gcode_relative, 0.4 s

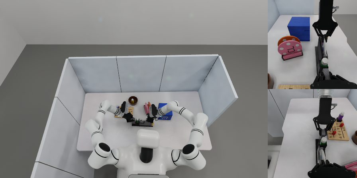R 370 -38 113, 1 53 -85, 100 0 1, 6. L 384 84 88, -2 -65 -76, -100 3 0, 16. Camera -181 45 1381, 57 3 -82, 2 -100 -2

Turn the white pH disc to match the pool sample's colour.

T1 G91 G1 X0.0 Y-11.0 Z-2.1 A14.0 B-0.5 C-0.2 S0.0
T2 G91 G1 X1.0 Y-0.2 Z0.0 A0.0 B-0.1 C0.2 S0.0
